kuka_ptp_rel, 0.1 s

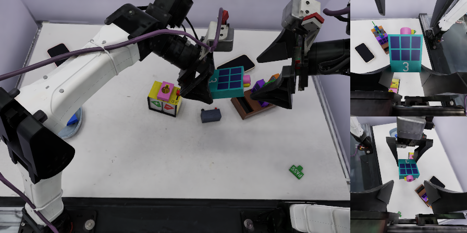R joints 0 83 98 -78 -57 -61, 282 -181 322, 26 84 -48, 96 -27 5, 95. L joints -38 118 120 -54 55 37, 299 -95 250, -23 -86 -46, -97 19 14, 72. Camera -2 8 698, 44 -3 -90, 0 -100 3

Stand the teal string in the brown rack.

R: PTP_REL {A1 -0.01, A2 -0.13, A3 -0.07, A4 0.10, A5 0.10, A6 0.12}
R: GRIP(95.0)
L: PTP_REL {A1 0.08, A2 0.00, A3 -0.05, A4 0.08, A5 0.14, A6 0.08}
L: GRIP(30.5)
